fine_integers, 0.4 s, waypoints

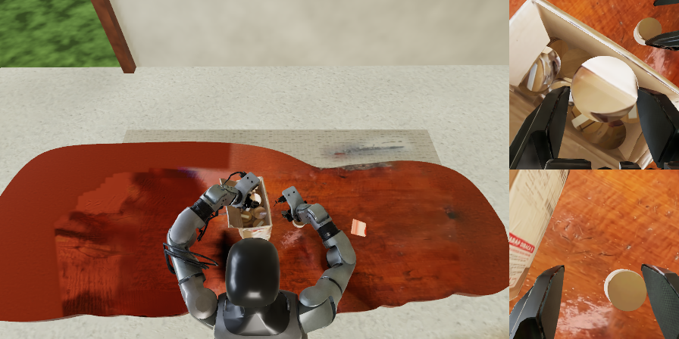R 382 -114 110, 51 25 -82, 48 -88 3, 55. L 375 26 196, 35 -47 -81, -75 -66 6, 49. Camera -127 -7 1117, 57 2 -82, 2 -100 -2
38242,-11445,11027,-27979,-7250,-8860,5525,37478,2566,19634,24961,-10977,7648,4939

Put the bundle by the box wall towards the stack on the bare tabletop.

38617,-9166,14865,-25959,-10401,-8570,5414,29768,647,20016,22229,-12476,9253,4226
